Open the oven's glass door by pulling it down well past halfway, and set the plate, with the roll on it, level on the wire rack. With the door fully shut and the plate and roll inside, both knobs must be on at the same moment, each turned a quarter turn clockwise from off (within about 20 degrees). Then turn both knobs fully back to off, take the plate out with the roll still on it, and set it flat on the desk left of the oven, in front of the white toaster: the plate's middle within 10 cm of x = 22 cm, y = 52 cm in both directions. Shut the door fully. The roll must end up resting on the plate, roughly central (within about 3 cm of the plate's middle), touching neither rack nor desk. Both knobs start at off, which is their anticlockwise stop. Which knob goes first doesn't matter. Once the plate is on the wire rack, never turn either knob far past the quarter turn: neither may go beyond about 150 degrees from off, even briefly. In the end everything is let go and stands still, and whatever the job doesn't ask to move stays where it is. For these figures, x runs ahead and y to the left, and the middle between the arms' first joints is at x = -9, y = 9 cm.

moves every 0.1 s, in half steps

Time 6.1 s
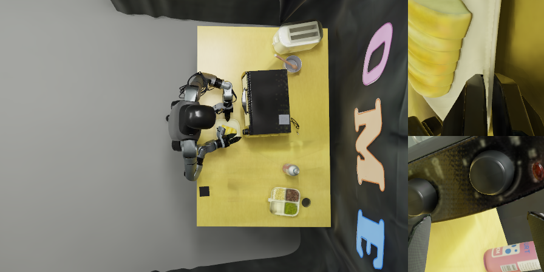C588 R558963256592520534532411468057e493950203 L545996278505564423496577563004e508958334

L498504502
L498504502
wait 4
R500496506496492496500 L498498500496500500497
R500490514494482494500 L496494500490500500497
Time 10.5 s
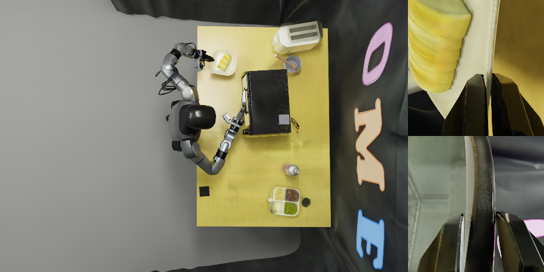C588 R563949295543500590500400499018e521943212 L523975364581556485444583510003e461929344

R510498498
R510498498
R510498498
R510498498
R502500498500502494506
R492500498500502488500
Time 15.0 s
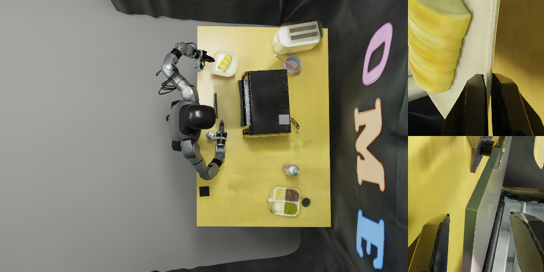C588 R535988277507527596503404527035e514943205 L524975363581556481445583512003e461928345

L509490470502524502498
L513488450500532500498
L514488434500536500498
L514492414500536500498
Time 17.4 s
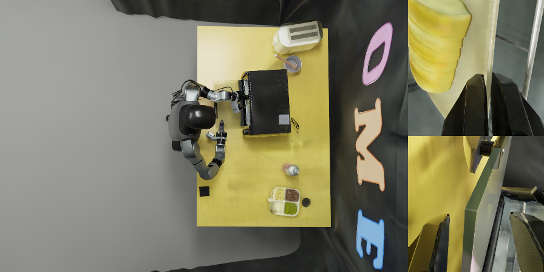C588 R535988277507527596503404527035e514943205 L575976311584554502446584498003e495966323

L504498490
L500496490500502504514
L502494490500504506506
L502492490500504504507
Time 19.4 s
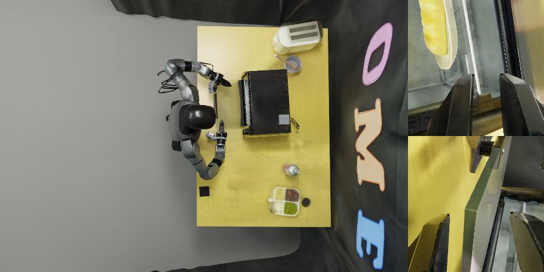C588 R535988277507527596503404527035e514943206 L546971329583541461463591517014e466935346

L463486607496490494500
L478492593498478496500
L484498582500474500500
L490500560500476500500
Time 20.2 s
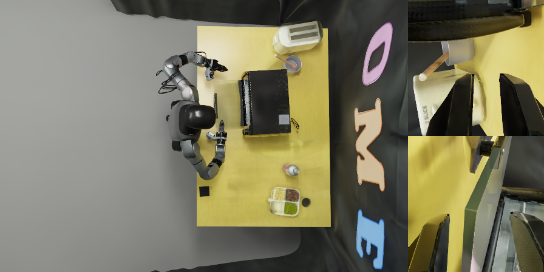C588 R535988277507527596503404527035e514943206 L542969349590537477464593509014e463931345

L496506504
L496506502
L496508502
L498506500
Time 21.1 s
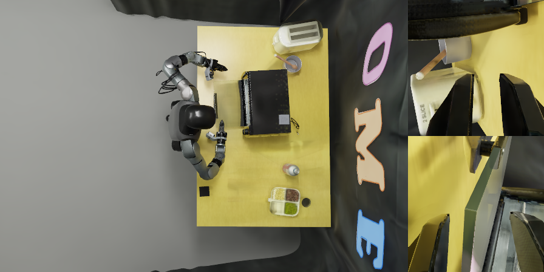C588 R536987278507526596503404526035e513943205 L541970349590538477463592510014e463931345

R500474500506498492500
R500450500512502488510
R500434498516506484510
R508404502528520485511
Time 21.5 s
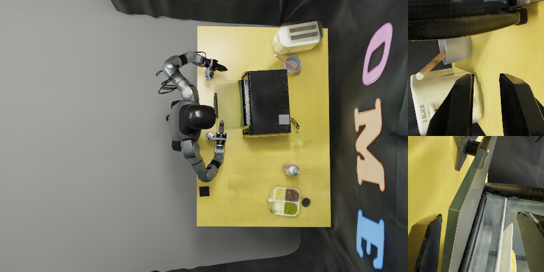C588 R535980277511520597498402521046e511941202 L541970349590538477463592510014e463931345

R514384506536530485506
R534372509534540493508
R550366509530544497506
R574376508522548503507
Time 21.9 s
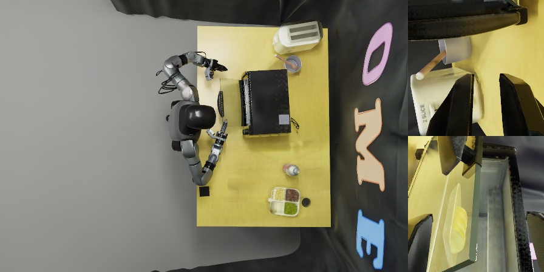C588 R542961278534505594499400506057e505939198 L541970349590538477463592510014e463931345

R586390506516548506500
R594416504508542504500
R592434502506538500500
R578458500502530498500
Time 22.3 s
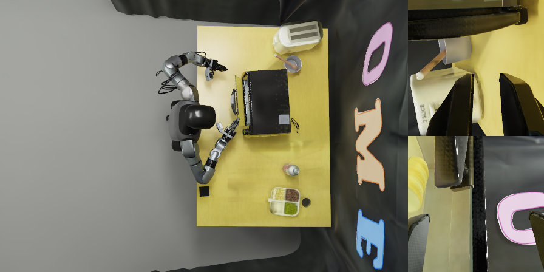C588 R557947279556501583501400500060e508941201 L541970349590538477463592510014e463931345

R566474498500524500500
R554488495498518500500
R544494495498514500500
R536498497498510500500
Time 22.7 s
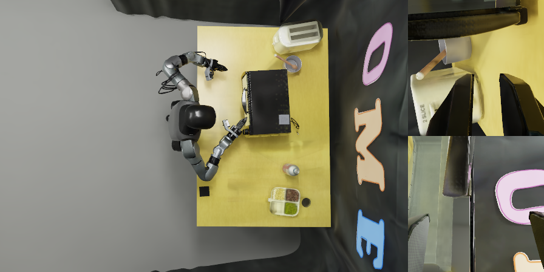C588 R566945280564501577502400500060e512943204 L541970349590538477463592510014e463931345

R532496497500508498500
R522496497
R510496496
R492498492502506500500
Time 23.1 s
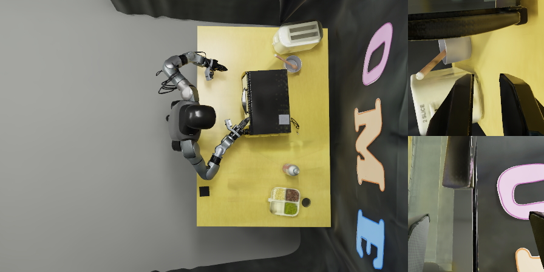C588 R569946279566502575503400500060e512944205 L541970349590538477463592510014e463931345

R480502485504512502500
R465510473510524506500
R459516465516532510500
R471530449528544511500
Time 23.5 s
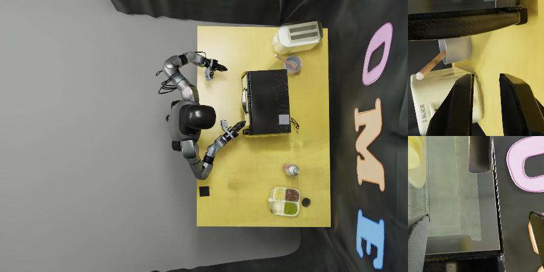C588 R563951274577503564511401491060e504949206 L541970349590538477463592510014e463931345

R490540438536552509500
R502546434540552503495
R504548434540548499495
R503538448532536497494
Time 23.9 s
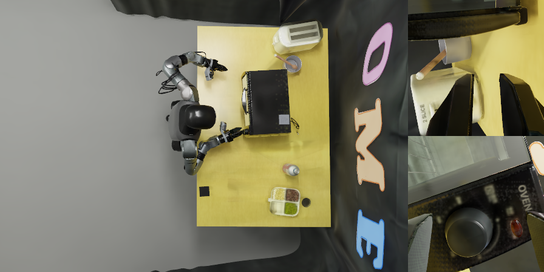C588 R563960263593494537508407464055e492957211 L541970349590538477463592510014e463931345

R501530464524524495500
R498512484512512494500
R496506496506504498500
R496498502
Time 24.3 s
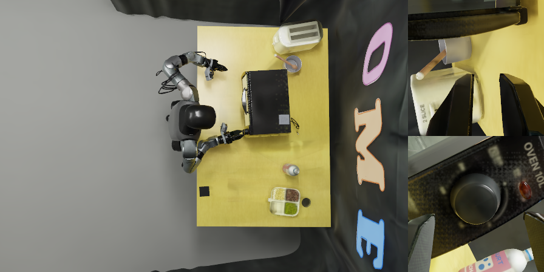C588 R564962259595490528503410457053e490958213 L541970349590538477463592510014e463931345

R494498504
R494498504
R494498506
R496496506
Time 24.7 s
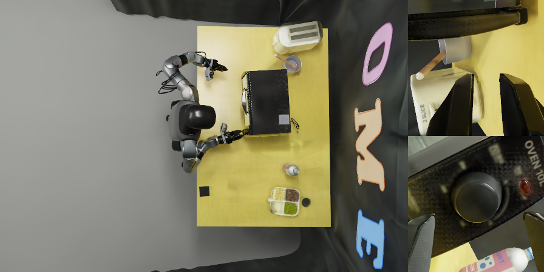C588 R563962260595490528503410457053e489958213 L541970349590538477463592510014e463931345

R496496504
R498498502
hold
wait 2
R510500504484500496495
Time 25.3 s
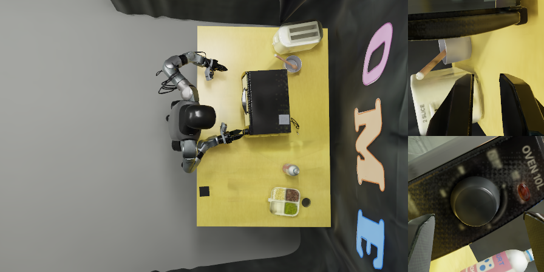C588 R563962260595489529503410457052e490958213 L541970349590538477463592510014e463931345

R522498507468500493495
R530500507458500491492
R530502505458500491492
R518506500472502495492
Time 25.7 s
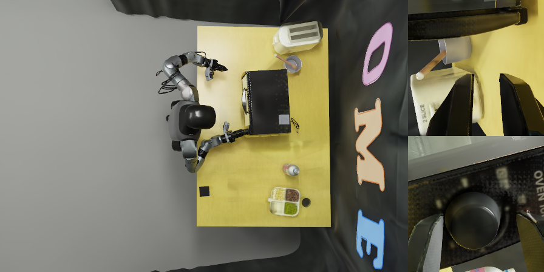C588 R567961262594490533498403477042e495958214 L541970349590538477463592510014e463931345

R508506496486502498492
R504502494496502500492
R504500496498502500492
R504498496498502498492
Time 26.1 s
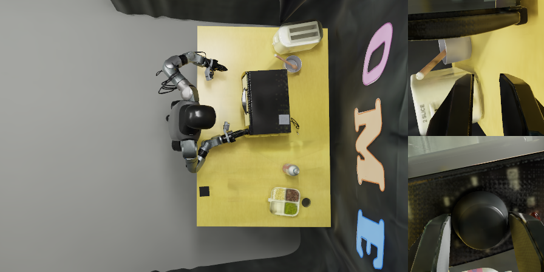C588 R568962262594492533498402480034e496958214 L541970349590538477463592510014e463931345

R504496496498502498492
R504496496498502498495
R504496498500500498495
R504496498528502505506
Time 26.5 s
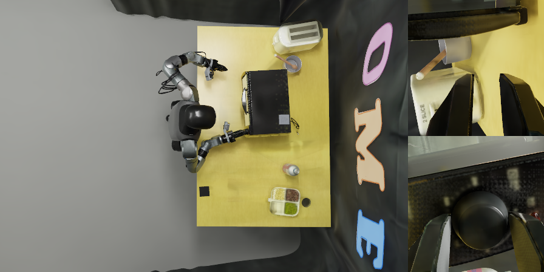C588 R568962262594491533498402479034e495958214 L541970349590538477463592510014e463931345

R502496498558502510500
R504498496592500516500
R504498496610498519500
R504498496627494521500
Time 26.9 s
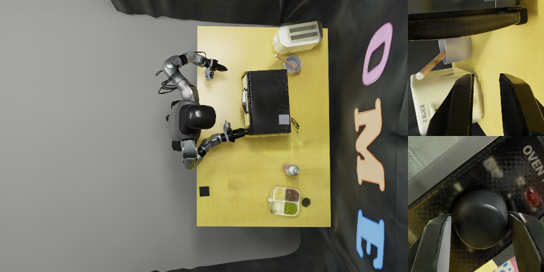C588 R568962262595484525505426433033e491961218 L541970349590538477463592510014e463931345

R504498496635492522500
R504498496634488520500
R504498496630488517500
R504498498614486513500
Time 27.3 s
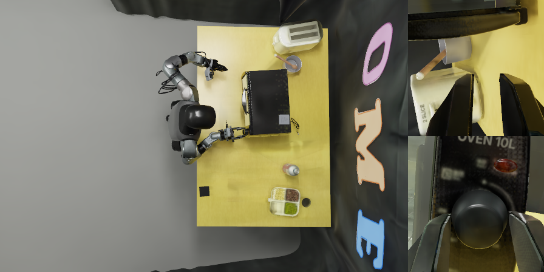C588 R568961261597478515514495401034e488963225 L541970349590538477463592510014e463931345

R504498498600488509500
R502498500560492506500
R502498502530494503500
R500498502510496500514
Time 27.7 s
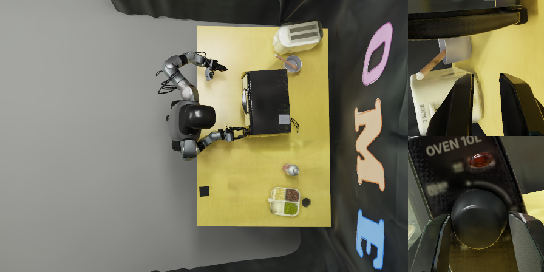C588 R568961261597477511517527405036e487964229 L541970349590538477463592510014e463931345

R498500502506498500512
R488502504504498500514
R482504504504498502508
R478508505490498498506
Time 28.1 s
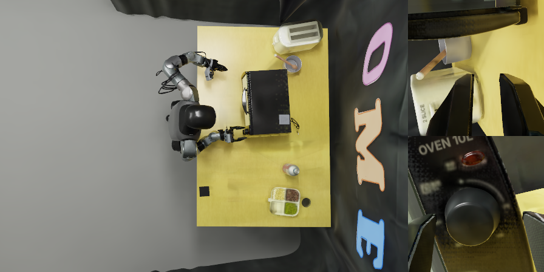C588 R568961260597477510516528405052e487964229 L541970349590538477463592510014e463931345

R476508505474498493500
R478522505444502491500
R480536503422508492500
R488550504394508501500
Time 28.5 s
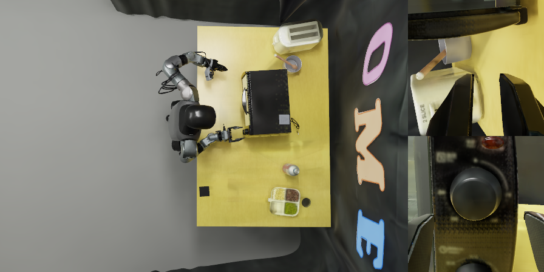C588 R565964260596476515515499401053e485963226 L541970349590538477463592510014e463931345

R492558504378508511500
R496554502374506515500
R496556502375502519500
R500548504398500511495
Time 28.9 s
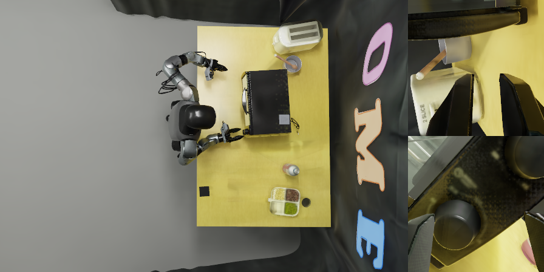C588 R564975260597501523516426435053e483962223 L541970349590538477463592510014e463931345

R504540504420500504495
R514528510450498499492
R522526513470500501492
R516516510488500502492
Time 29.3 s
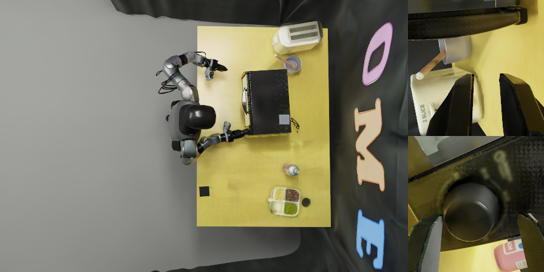C588 R568980261597507522515409461043e488963224 L541970349590538477463592510014e463931345

R504510508498500502492
R496504506502498502492
R496502506502498502492
R496500506502500500492
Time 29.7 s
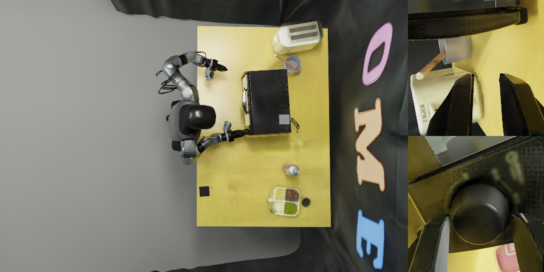C588 R568981261597508522516409462035e488963224 L541970349590538477463592510014e463931345

R496498506502500500492
R496498506502500500495
R498498506502498500495
R498498504526500503506
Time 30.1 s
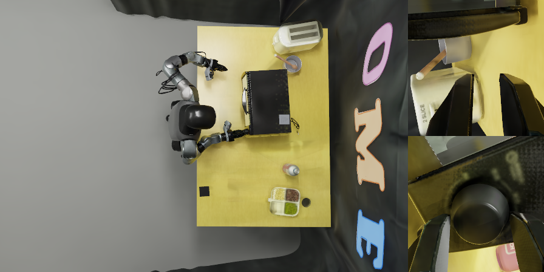C588 R568981261597508521516409461034e488963225 L541970349590538477463592510014e463931345

R498498504550504507500
R498500504576506512500
R502500502588506514500
R502500502604504517500
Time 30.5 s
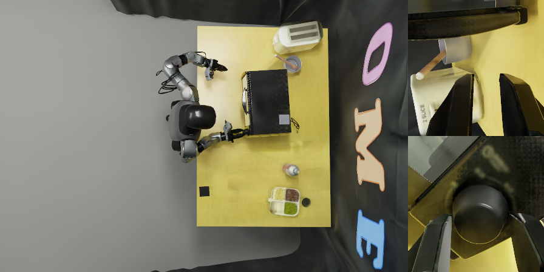C588 R568980261598506520519435426033e485963227 L541970349590538477463592510014e463931345

R502498502613504521506
R502498502619502523500
R502498502619498523500
R502498502611496521500
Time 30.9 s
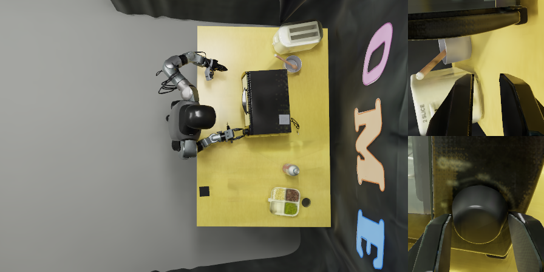C588 R568980261598505521521500402033e483964231 L541970349590538477463592510014e463931345

R502498502604494517500
R502498502590492514500
R502498502582492512500
R502496504552494507500
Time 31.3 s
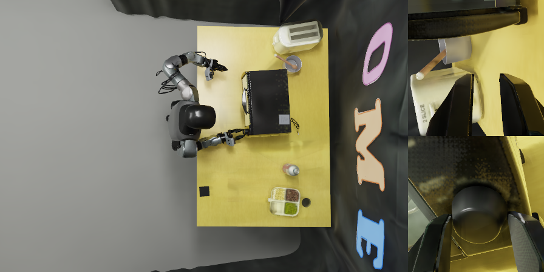C588 R568980261597502525521550416032e482964234 L541970349590538477463592510014e463931345

R502498504526498503500
R502496504508498500500
R502496504
R502496506
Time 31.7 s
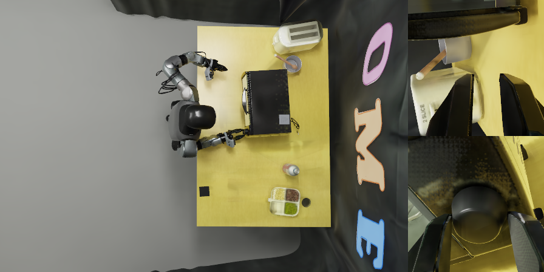C588 R568980261597501525521555419032e482964234 L541970349590538477463592510014e463931345

R502496504
R502496504
R502496504
R502498504
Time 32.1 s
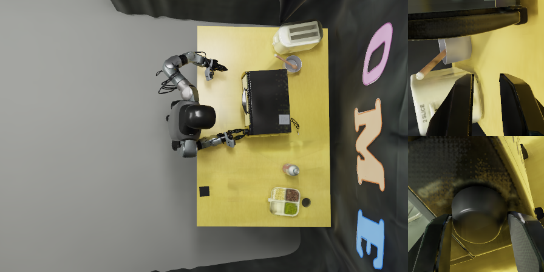C588 R568980261597501526521556420032e482964234 L541970349590538477463592510014e463931345

R502498504
R502498504
R502498504
R502498504
R502498504472502493500
R502498504442504488500
R502496504410504484500
R502496504396504481500
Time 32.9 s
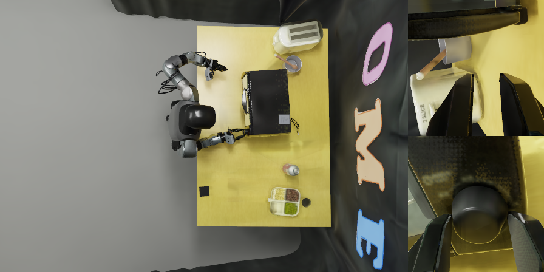C588 R568980261597504523521523405032e482964233 L541970349590538477463592510014e463931345

R502498504379502477500
R502498504369500473500
R502498504361496472500
R502498502359494472500
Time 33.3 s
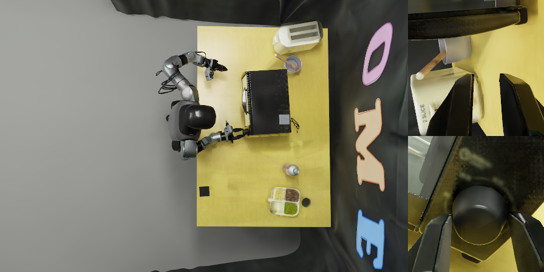C588 R568980261598505520520447418033e484964229 L541970349590538477463592510014e463931345

R502498500369490477500
R502498500379490479500
R502498500396488483500
R502498500406490488500
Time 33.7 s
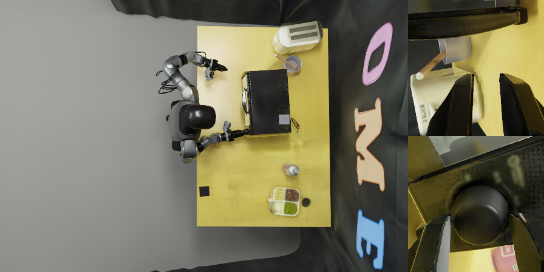C588 R568980261597509523515405473034e487963226 L541970349590538477463592510014e463931345

R500498502442492492500
R498498502472496495500
R496500500490498498514
R496498500494498498513
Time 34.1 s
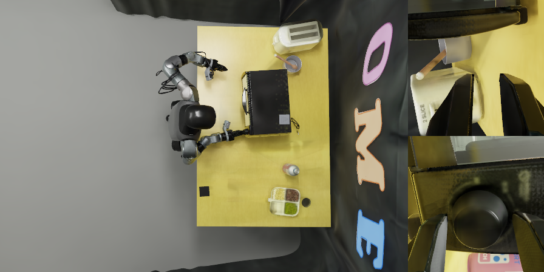C588 R568980262596511524514401490042e488963224 L541970349590538477463592510014e463931345

R490500494496500500515
R484500492496500500508
R482500490510502502505
R482496492524502505500
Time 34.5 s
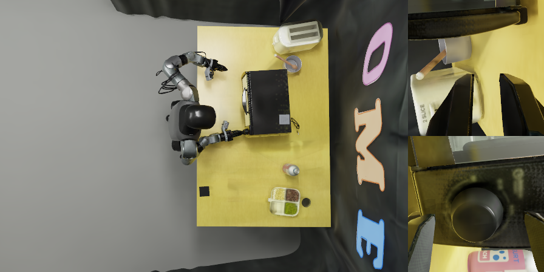C588 R566980262596511524514402487053e486963224 L541970349590538477463592510014e463931345

R482488492552504507500
R484482490572506510500
R490474490600504507500
R496464494618504501500
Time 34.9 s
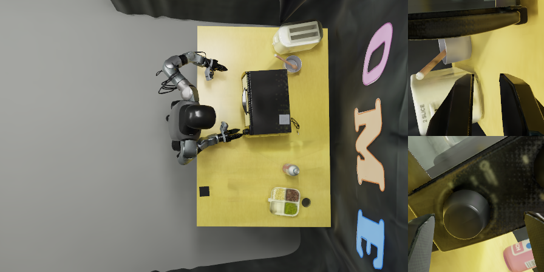C588 R563976262596503526518419444053e482962224 L541970349590538477463592510014e463931345

R498458494628498495500
R498460490628494491500
R498458488622488493500
R498456486618486495500
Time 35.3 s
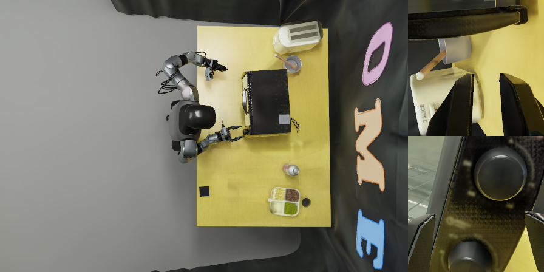C588 R564967262595479525521479404053e483963226 L541970349590538477463592510014e463931345

R504464488594488502495
R510470490574492508495
R520482497546496509492
R526486503530500509492
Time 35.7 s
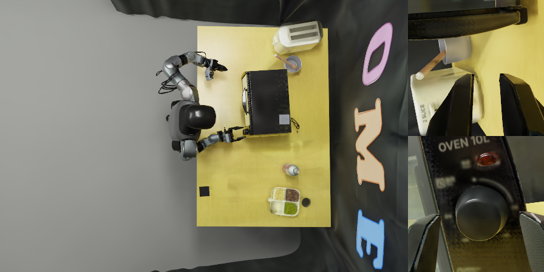C588 R566961261594472518524519405047e485964229 L541970349590538477463592510014e463931345

R518496502514502506492
R506506500504502506492
R500508500498500504492
R498506502498498504492
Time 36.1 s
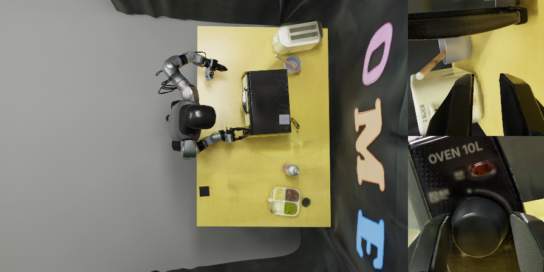C588 R569960261595473515522526406035e487964230 L541970349590538477463592510014e463931345

R498506504498498502492
R498506504498498502492
R498506504498498502495
R498506504498498502495
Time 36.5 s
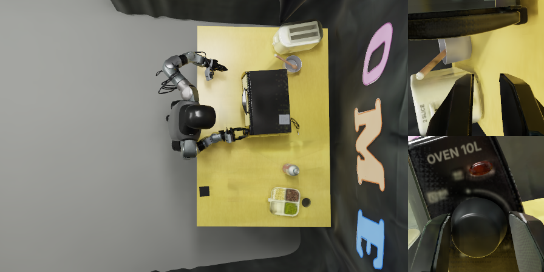C588 R569960261595474515522526406034e486964230 L541970349590538477463592510014e463931345

R498506504470500499506
R498506504440504498500
R498506504412506498500
R500506502398510495500
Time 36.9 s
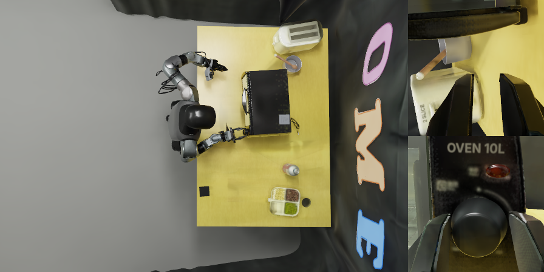C588 R569960261595478522521491403034e486963226 L541970349590538477463592510014e463931345

R500506500382510491500
R500506498372512489500
R500504496366512486500
R502504494364512484500
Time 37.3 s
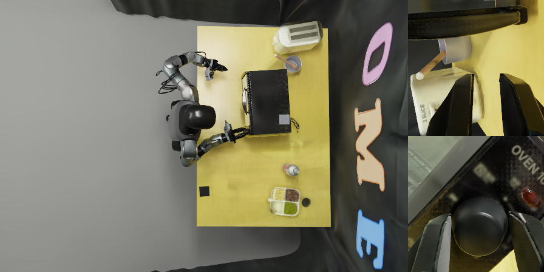C588 R568961263595492531514424437033e488962220 L541970349590538477463592510014e463931345

R502502492374510483500
R502500490384508483500
R500500490400506483500
R500498490410504484500
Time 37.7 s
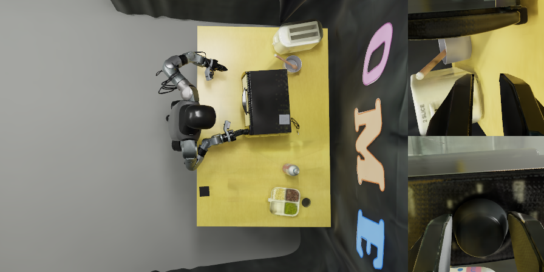C588 R568962263595505531506400500032e493960216 L541970349590538477463592510014e463931345

R500496490444502489500
R502496490474502493506
R502494490494502496515
R502494490496502496515
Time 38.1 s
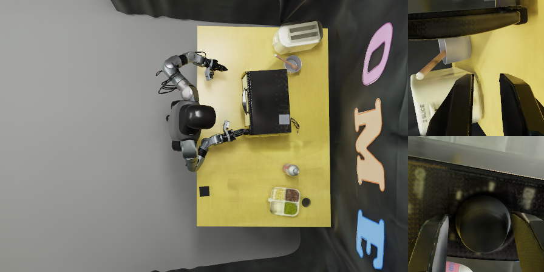C588 R568963262595509530504402517040e495959215 L541970349590538477463592510014e463931345

R496492492498502494516
R492488492498502494508
R482488490500498496506
R474486489500492496500
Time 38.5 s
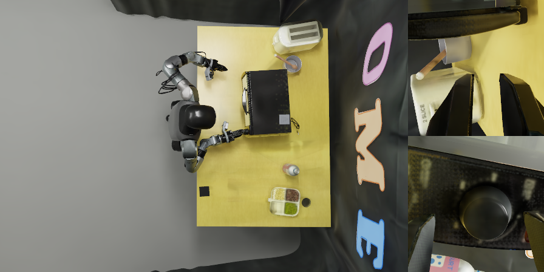C588 R565963261595509530504402518053e493958213 L541970349590538477463592510014e463931345

R470478505512478498500
R467466527526466501500
R472452557542450507500
R476442577550442511500
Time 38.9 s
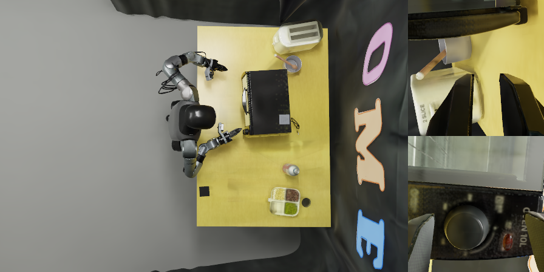C588 R560959266586506551505400505054e494953207 L541970349590538477463592510014e463931345

R489440596532428507495
R499444600512418500495
R512462590498428492494
R518476579496444492500
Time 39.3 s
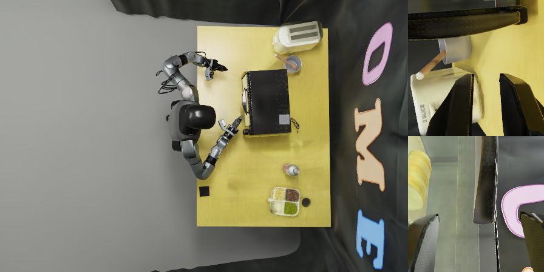C588 R560950284554502584502400501048e508947206 L541970349590538477463592510014e463931345

R524488561500470496493
R525496549502486500495
R525496535502498502493
R527492527502502500495
